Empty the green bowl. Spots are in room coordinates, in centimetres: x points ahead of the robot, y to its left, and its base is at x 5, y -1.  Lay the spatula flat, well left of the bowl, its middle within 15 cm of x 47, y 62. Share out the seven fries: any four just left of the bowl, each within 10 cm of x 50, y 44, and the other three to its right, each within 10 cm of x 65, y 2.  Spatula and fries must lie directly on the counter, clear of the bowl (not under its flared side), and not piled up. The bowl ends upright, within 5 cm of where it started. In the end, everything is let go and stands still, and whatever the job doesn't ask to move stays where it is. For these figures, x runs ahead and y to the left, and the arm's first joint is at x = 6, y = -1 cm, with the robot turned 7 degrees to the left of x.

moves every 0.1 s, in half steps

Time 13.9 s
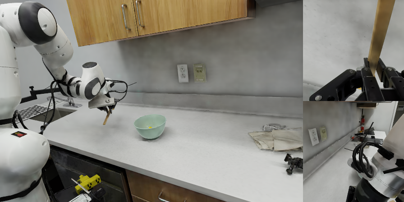C518 R416590513496589546400500492017e407473388

R431610597
R465604570
R492592548
R511570532
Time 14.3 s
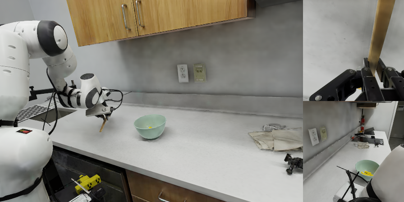C518 R408604521496589546400499492017e405481400

R518550522
R517530518
R512516515
R511510511
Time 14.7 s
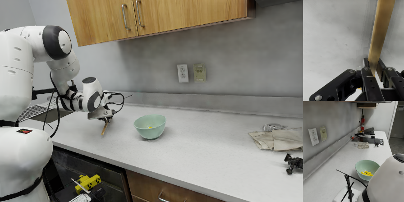C518 R408608522496589546400499493017e406484404

R511508509
R510508508
R510510508
R508510508
R506508507
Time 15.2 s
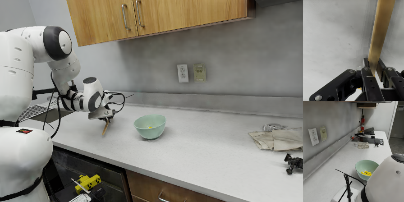C518 R410609523497589546400500493017e406484404

R501506504
hold
hold
hold
